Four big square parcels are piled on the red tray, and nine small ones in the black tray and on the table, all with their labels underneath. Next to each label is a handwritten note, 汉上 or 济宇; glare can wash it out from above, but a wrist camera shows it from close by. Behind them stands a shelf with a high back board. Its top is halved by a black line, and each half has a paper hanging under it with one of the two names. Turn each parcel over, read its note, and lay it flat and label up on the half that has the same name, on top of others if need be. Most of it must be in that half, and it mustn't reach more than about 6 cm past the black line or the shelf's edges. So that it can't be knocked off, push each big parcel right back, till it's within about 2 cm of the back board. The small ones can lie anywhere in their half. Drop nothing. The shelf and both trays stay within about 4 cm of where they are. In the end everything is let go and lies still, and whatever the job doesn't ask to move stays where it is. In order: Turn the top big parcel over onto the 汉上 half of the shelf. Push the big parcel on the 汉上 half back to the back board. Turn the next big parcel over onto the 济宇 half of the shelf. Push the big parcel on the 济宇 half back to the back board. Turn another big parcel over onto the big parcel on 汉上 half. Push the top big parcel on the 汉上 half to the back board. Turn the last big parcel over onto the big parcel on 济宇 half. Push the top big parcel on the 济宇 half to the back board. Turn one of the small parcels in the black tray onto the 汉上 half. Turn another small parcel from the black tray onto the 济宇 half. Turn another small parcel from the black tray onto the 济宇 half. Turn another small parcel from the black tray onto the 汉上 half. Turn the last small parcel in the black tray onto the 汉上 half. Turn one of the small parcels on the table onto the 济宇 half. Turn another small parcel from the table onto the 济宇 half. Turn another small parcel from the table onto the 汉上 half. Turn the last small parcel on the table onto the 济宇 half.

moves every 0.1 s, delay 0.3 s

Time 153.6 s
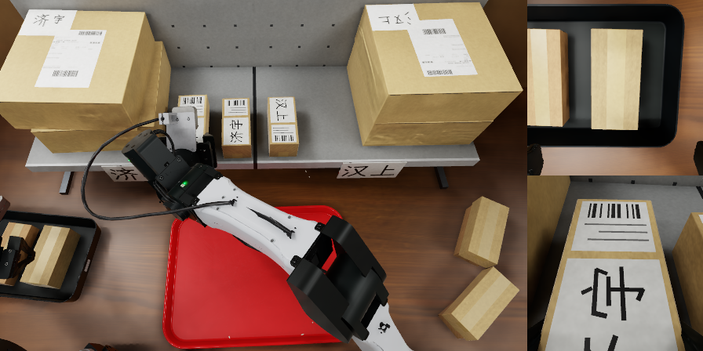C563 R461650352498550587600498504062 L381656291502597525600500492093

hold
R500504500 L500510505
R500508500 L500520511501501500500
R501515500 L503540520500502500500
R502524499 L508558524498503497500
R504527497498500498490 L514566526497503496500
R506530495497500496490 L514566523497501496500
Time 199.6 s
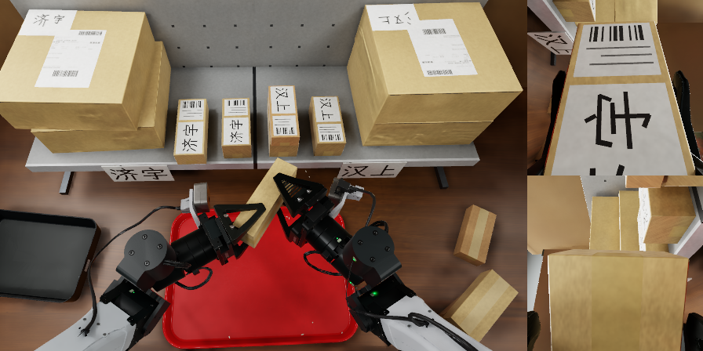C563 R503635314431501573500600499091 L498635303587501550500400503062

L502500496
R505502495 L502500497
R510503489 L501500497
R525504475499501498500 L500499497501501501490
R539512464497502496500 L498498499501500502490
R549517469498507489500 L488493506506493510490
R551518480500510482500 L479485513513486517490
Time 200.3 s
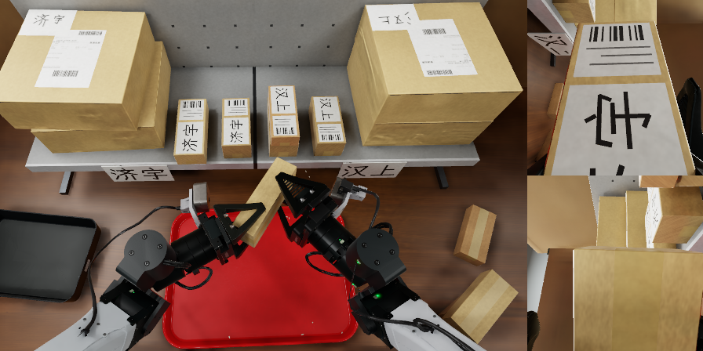C563 R505632313432499573499600500092 L498635303587501550500400502062

R557523492499515472500 L471470524523480525490
R562524498498518465500 L464459536529476531490
R569514502497518459500 L459465544529475537490
R576505504496518455500 L455470548528475541490
R583508505490516454500 L453477552525477544490
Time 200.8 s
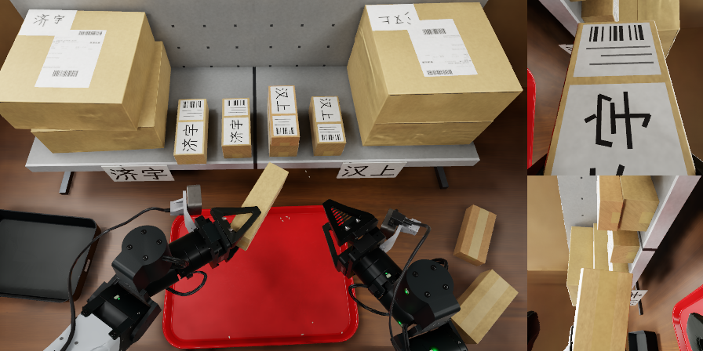C563 R528640303447520583519598489092 L494636303581517556520402501062

R586514505484514453500 L453483554521479547490
R588520504476509456500 L453491557516481550490
R589522502471504460500 L452493558513482551490
R590522502468497466500 L452496560510484552490
R589522500465492471500 L450498561507485553490
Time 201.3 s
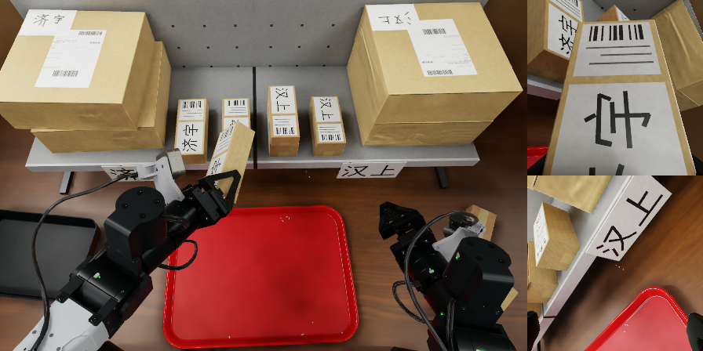C563 R561646303491555583557571459092 L482631320552534578566426489062

R588521499464485478500 L453503559504487550490
R588522498463480483500 L456506555501489546490
R580518498468477489500 L465509541501492533490
R570517497472475493500 L473510530501494522490
R544511496482481495500 L480503519502496512490
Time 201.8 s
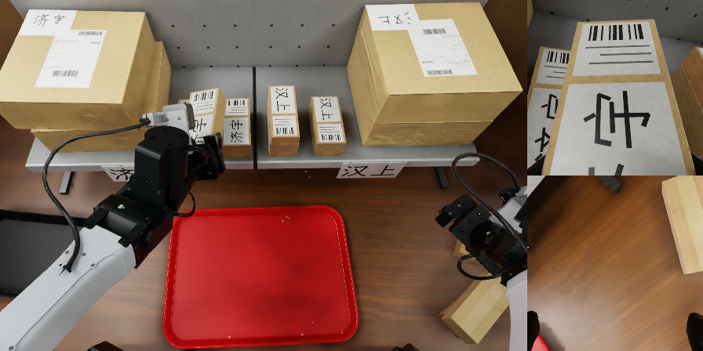C563 R598656304513587547573524436092 L470635343515549586597477496062

R524506497490486496500 L485497514503496507490
R508502495495492498500 L487491510503496505490
R505502496496496499500 L488490508503496504490
R503505495496499500500 L488491507502496504490
R502506495497500501500 L488491507502496503490
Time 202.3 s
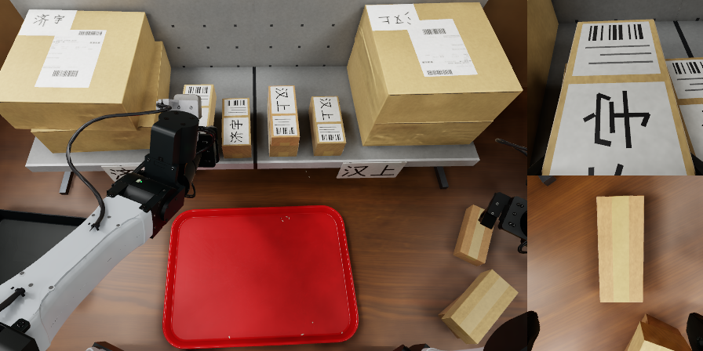C563 R619661304511596524587502450092 L465641351503551586600498498062

R501506495497500501500 L489491507502496503490
R501506495497501502500 L490493505502496502490
R500505496497501501500 L494496503501498502490
R501503498 L497499501
hold
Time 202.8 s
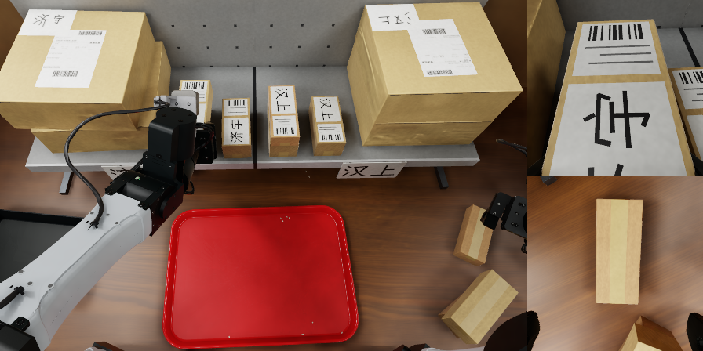C563 R620661304511596524588501453092 L463639353500549587600500500062

hold
hold
hold
R503509505 L500504500
R506519511 L500508500
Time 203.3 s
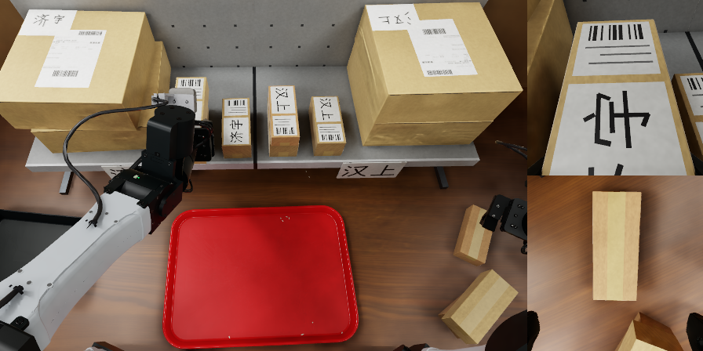C563 R620662303511597522588501452092 L462639353498549587600501502062

R511538521 L500515500
R512552526 L500522499
R510562525498501503500 L500526496
R505565523498501504500 L499528493495500501490
R501556517498501503500 L499521493496500501490
R497546511498501502500 L499516494
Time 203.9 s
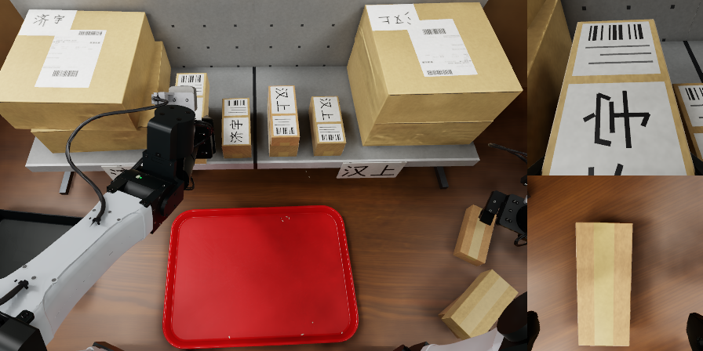C563 R627673311513596524588500452092 L463639355498546589600500502062

R494530505 L499515494
R492520501 L499515494
R491513498 L499511487497500500519
R491510498 L499506480497500500519
R490509498 L501491468498500500516
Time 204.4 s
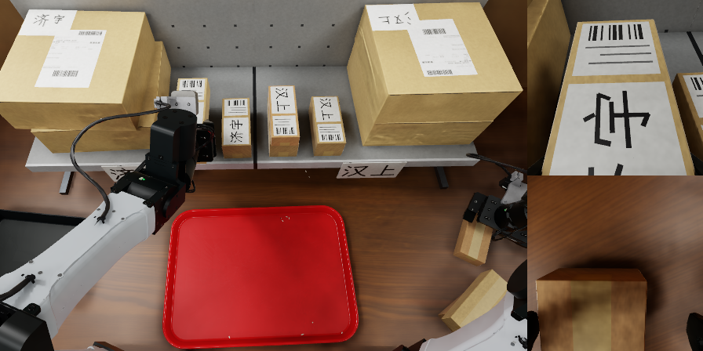C563 R631691318513597523587500451092 L463641355498547588600500502062

R490510498 L502475457
R490509498499500502460 L504471458
R491509497499500502460 L505476464502500498500
R491509496498500503460 L503493477
R492509495498500502460 L503504486
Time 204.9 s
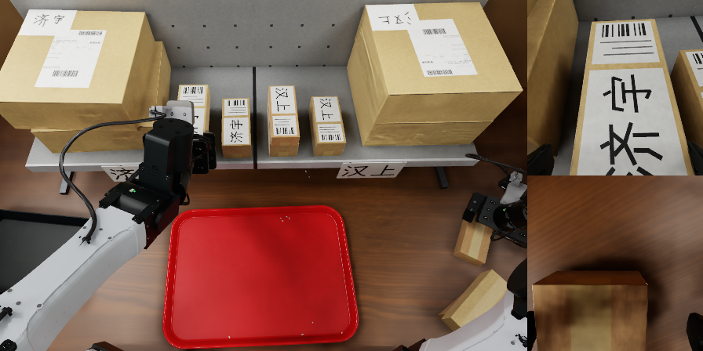C563 R631692318513597523587500451082 L461639346496550587600503502080

R492508495498500502460 L503508490
R492508495498500502460 L504509490
R492508495498500502490 L504508491
R492508495498500503490 L504508491
R492508495498500503490 L503505493
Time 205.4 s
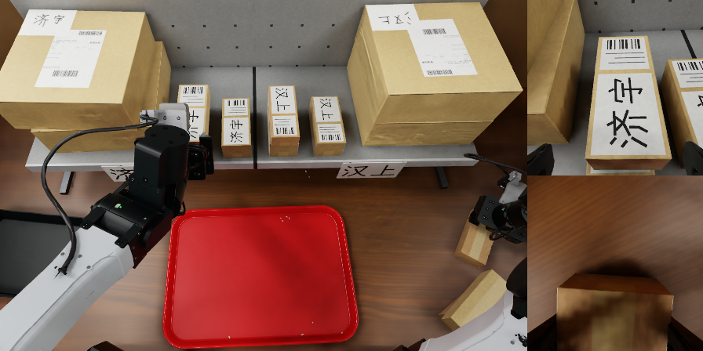C563 R631692318513596523587500450057 L461633341496547588600503503080

R492508495498500502490 L502501496
R492508495 L501500498
R492508495498500502490
R492508495498500503490
R492508495498500503490
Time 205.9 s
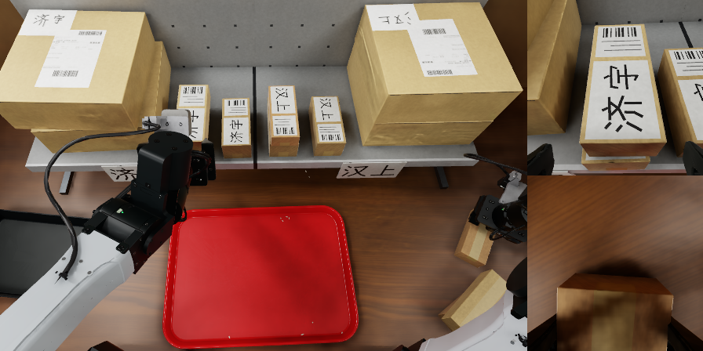C563 R631692318513596523587500450057 L462635339497549587600502503080

R492508495498500502490
R492508495498500502490
R496504498498500502490 L503500489501503494514
R499501501498500503490 L506501479501505487514
R502487504 L513499468502508472507
R507473509 L519497463502511458500
R509450510 L521498465500512449500
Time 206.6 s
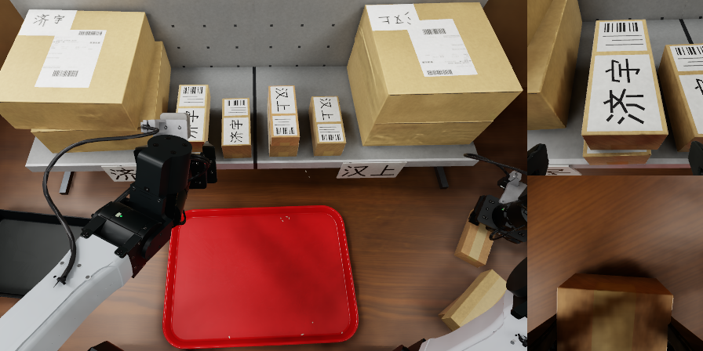C563 R631692318513596523587500450057 L461636336498549587600500503090

R512430513504500496490 L521499468497513444500
R504422512508501494490 L521501471493516443500
R496416512512503493490 L523502471491519443500
R470425510520508492490 L524500470488523444500
R449439508527512492490 L524500467485527445500
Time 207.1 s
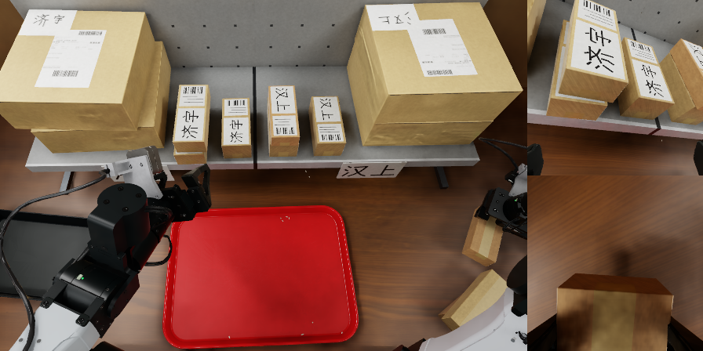C563 R629682317506599515587503450057 L464635322529538588586450493093

R424456500530514499490 L524500466480533449500
R414468495531514506490 L524501463477538453500
R412473494532512513490 L522503466477537464500
R411473494532509517490 L518508468477535473500
R411473494532505523490 L513507476483525484500
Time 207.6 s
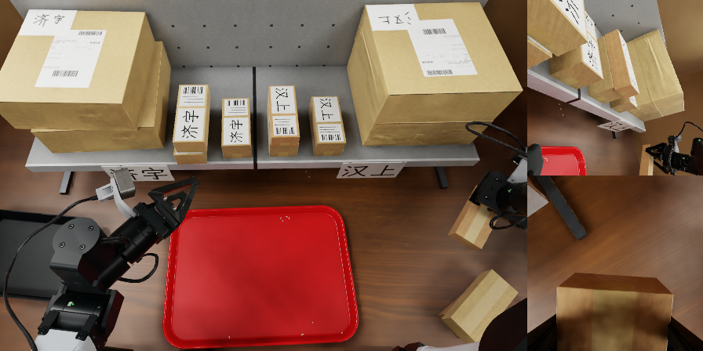C563 R612661320519590540583507444057 L467632314565510575532407484093

R411474494531502527490 L508504483488517491500
R411475493528498532490 L504502489493510496500
R410476493526494535490 L501501495497506498500
R411477492521490539490 L499501497499503499500
R411479490517486541490 L498501499
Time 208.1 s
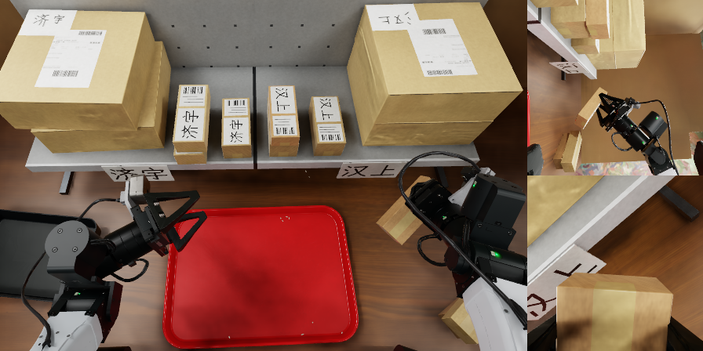C563 R575652319507566575576545453057 L472634306586501551502400499093

R412480489512483544490
R412481487508480545490
R415483486503479544490
R418487486498477542490
R435495488493480534490
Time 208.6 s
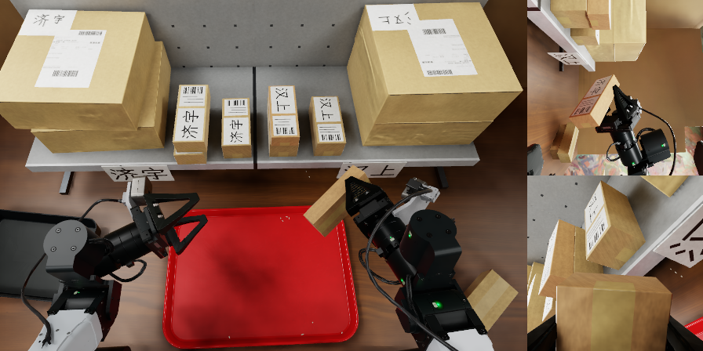C563 R537641319466530589550586490057 L472634305588501548500400502093

R450499489491483527490
R472497491494490517490
R487498494496494510490
R496497496498497505490
R498496496500497503490
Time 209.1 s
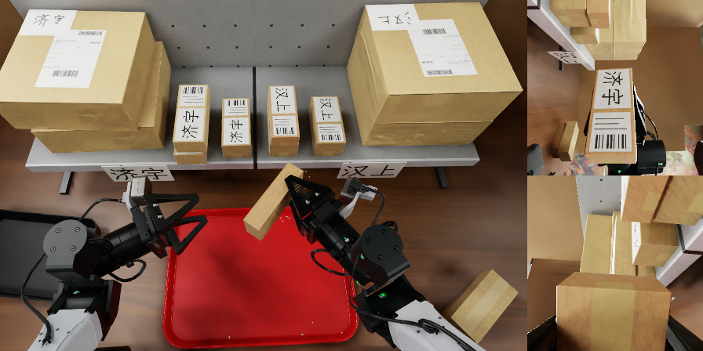C563 R508636316436504577507600501057 L472634305588501547500400501093

R498496496501497501490
R498496496
R499496497
R500496497
R501496498
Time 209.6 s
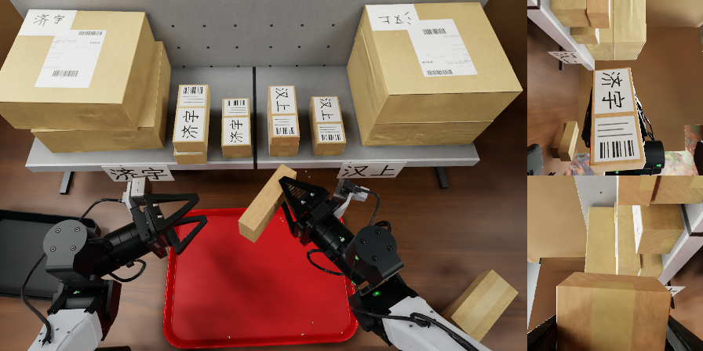C563 R506636316434503575501600497057 L472634305588501547500400501093

R501496499
R500498500
hold
hold
L510500498499500501500
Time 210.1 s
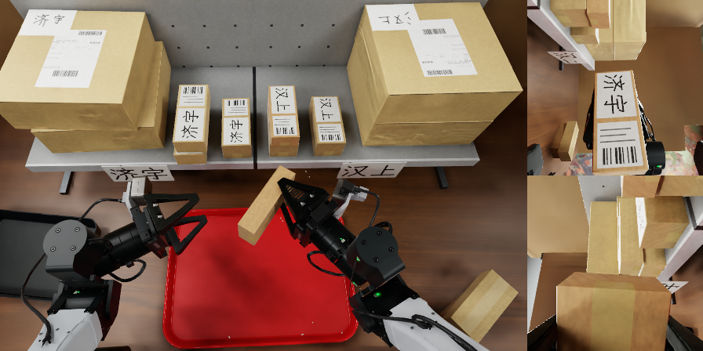C563 R505636315432502574500600498057 L472634305588501547500400501093

L521499496
L539498494498499502500
L552496493499497503500
L551495501499494503500
L544492511501491502500
L532490518502490501500
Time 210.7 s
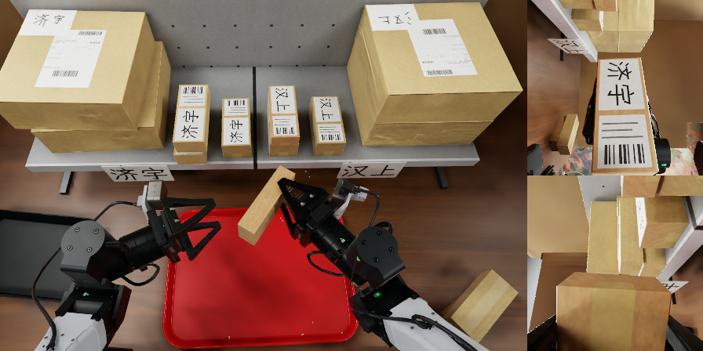C563 R505636315432502574500600498057 L481636302590504543501400506093

L525489518503491500500
L514487515503493499500
L508487511503495498500
L504486507503497498500
L505486504502499498500
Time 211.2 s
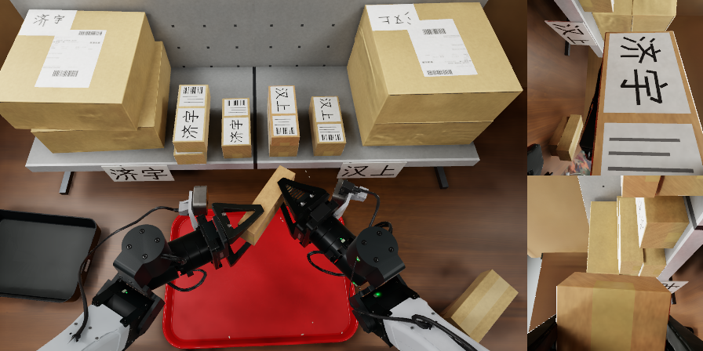C563 R505636315432502574500600498057 L497638302588509546506400508093

L505487502
L506486501
L504490501501500499460
L503495500500500499460
L501497500500500499460
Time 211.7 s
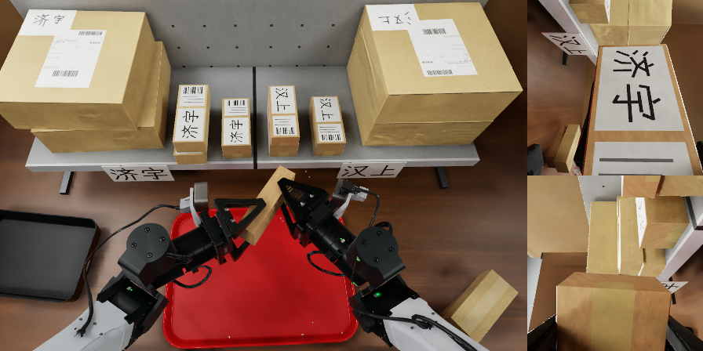C563 R505636315432502574500600498057 L498636304587507549505400506093

L500500499500500500460
L500500499500500500460
L500500499500500500460
hold
hold
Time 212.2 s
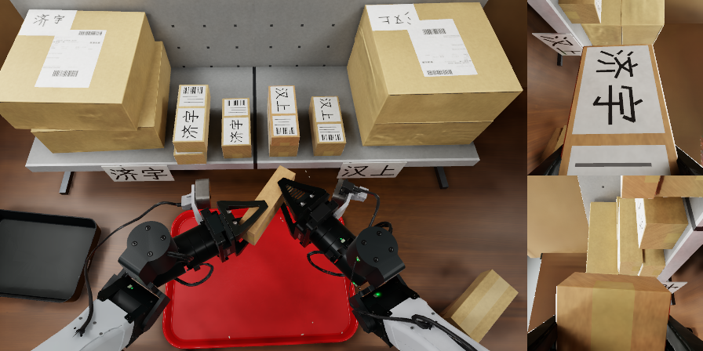C563 R505636315433502574501600498057 L499635304587506549504400505057

hold
hold
R500499500500500501537
R500499500500500500537
R500500500499500500529
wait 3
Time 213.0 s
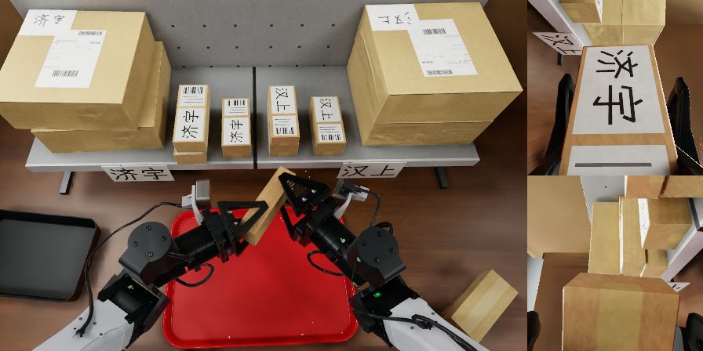C563 R505635315433501574500600499091 L499635304587506550504400506056

hold
R505499495
R510499490
R523499475501500499500 L500499500
R535508463499501497500 L499497501501499502490
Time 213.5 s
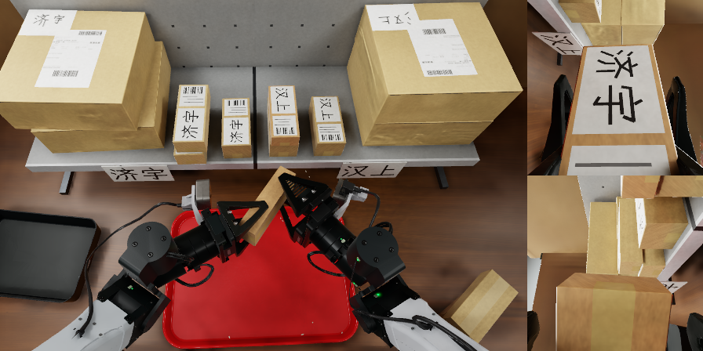C563 R506636315433502574501600498092 L499634304587506550504400506056

R537511464499502490500 L496487504504494509490
R532509473500503484500 L494474508509490515490
R529509482501504474500 L491455516519486522490
R529503487503504468500 L488449524525484529490
R535490490505503463500 L485458531526482536490
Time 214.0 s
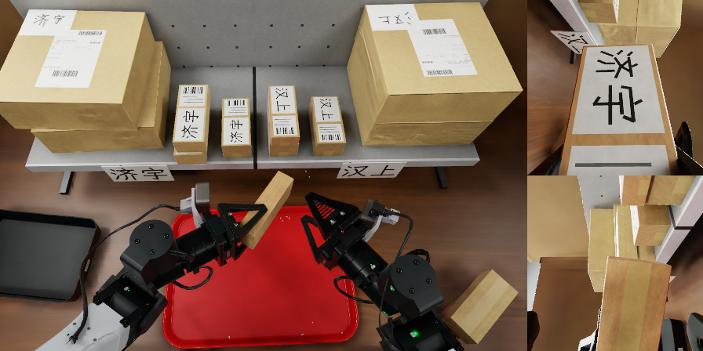C563 R518635304437507577505600495092 L498637303585515550511401511056

R542489490505503458500 L483466536526482541490
R550493489501501453500 L482479542524483544490
R557496488498500449500 L481490546521484547490
R565499487491499449500 L481500548518485549490
R571504485484498450500 L481504548516486550490
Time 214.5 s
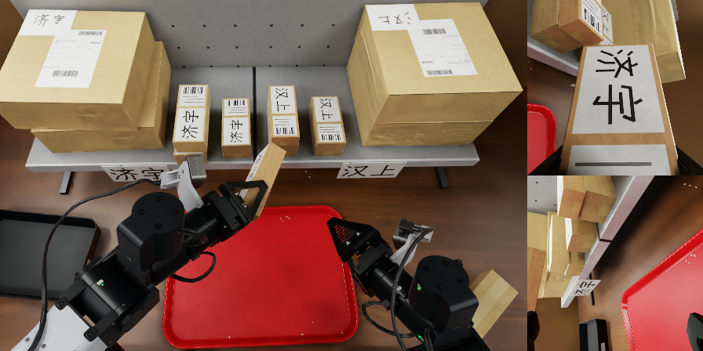C563 R532642295452544576546586480092 L495622310566533568549413495056

R578507483477500456500 L480510550513487551490
R582508480473501462500 L479515551510487552490
R585510477471505472500 L480518551508488548490
R586511475471507480500 L481520550506490544490
R586512472475511489500 L484515544504493531490
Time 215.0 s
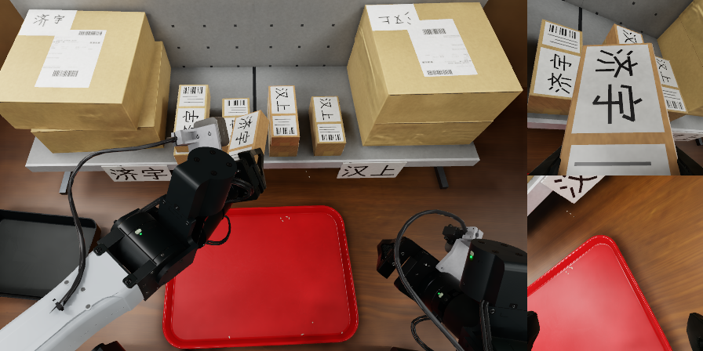C563 R560644285493581559580539455092 L491625328529548583590457494056

R585512470478514495500 L488509540504495520490
R570510474485513498500 L488504539504496511490
R557508479490511498500 L490504538503497507490
R534503488495505498500 L493507533501498505490
R519499494498502498500 L495508529500499503490
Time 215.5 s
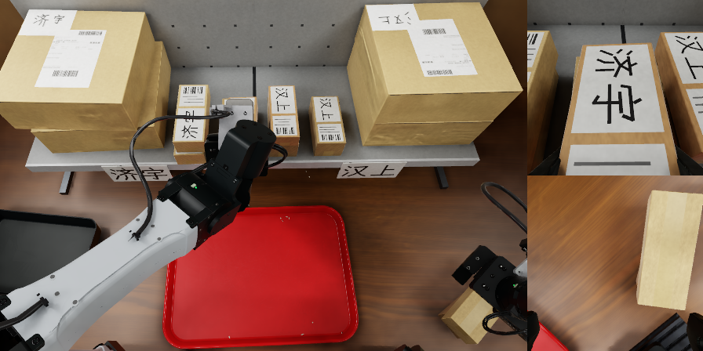C563 R595650273516596524569507428092 L488634344502550586600496500056

R509498499 L498505521
R507499500 L500502514
R506499501 L501500509
R506499501 L501500508
R504499501 L500500508
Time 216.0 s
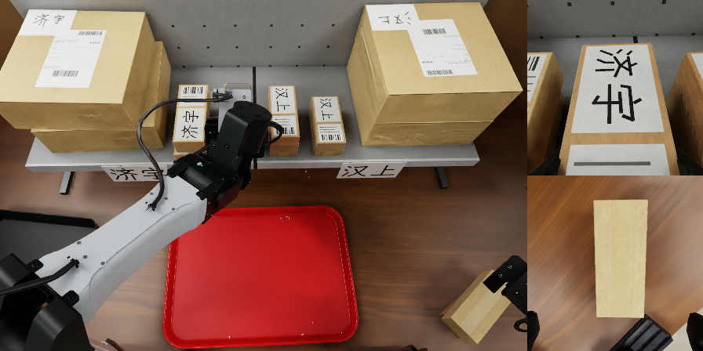C563 R605652269517597516563502422092 L486636354498550587600501502056

R503499500 L500501508
L499501507
L499501504
L500500502
hold
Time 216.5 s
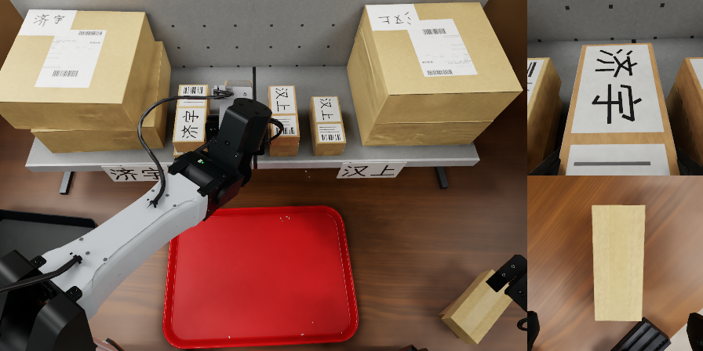C563 R607652269518597517563502422092 L486636355498549587600501502056

hold
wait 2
R503510502499500500500 L500504500
R506521504498500501500 L500508500
R508544506496500505500 L499516499
R506565506493500509500 L498525497
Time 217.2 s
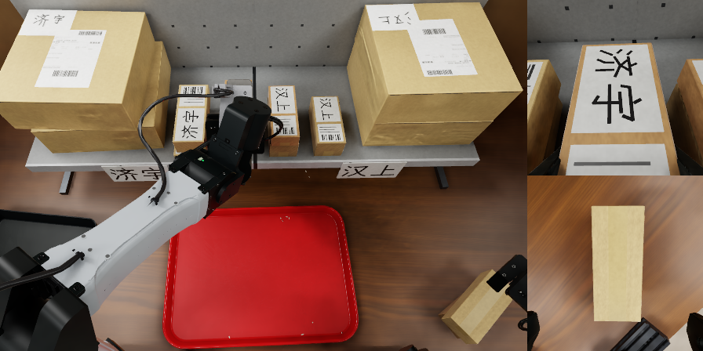C563 R607652269519597517563501423092 L486636356498549587600501502056

R503574505492500511500 L497529495497500503490
R500572504492500510500 L496530494495500504490
R496560502494500508500 L496523494496500503490
R492551500495500507500 L496517494496500502490
R489536497497501506500 L496516494496500502490
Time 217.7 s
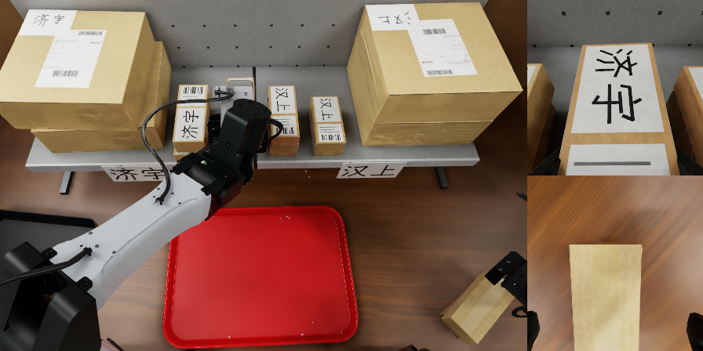C563 R617668274518597515563500422092 L487638357499546589600499502056

R486525496497501505500 L496516494496500502490
R485517495497501505500 L496511487497500503519
R485513495497501505500 L497507480496500503519
R485513494497501505500 L498493467498500502516
R486512495498500504500 L498477456
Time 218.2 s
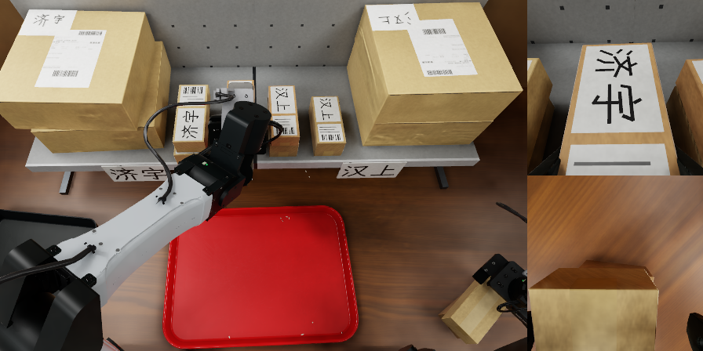C563 R620681276515598513563500423092 L487639357499547588600499502057

R486511495498500504460 L500469456
R489509496498500503460 L500471462503497498500
R493505498499501502460 L497486475501496499500
R494504498499501502460 L496497484500496500500
R495504498499500502460 L495500490500497500500
